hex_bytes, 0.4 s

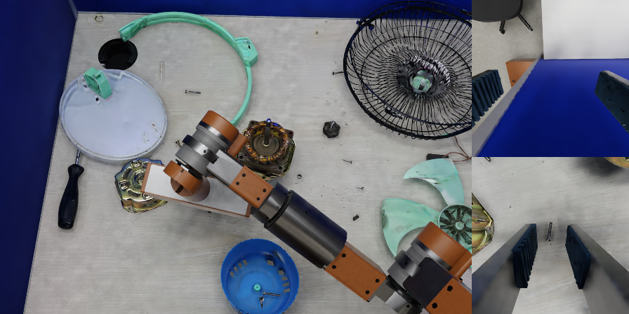R -41 908 350, 7 96 27, 97 -1 -24, 26. L -436 512 209, -1 100 0, 5 0 100, 88. Camera 955, 0 90 43, 100 0 0

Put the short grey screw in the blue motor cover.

8087FA87B800800800B5E800800800800800800000
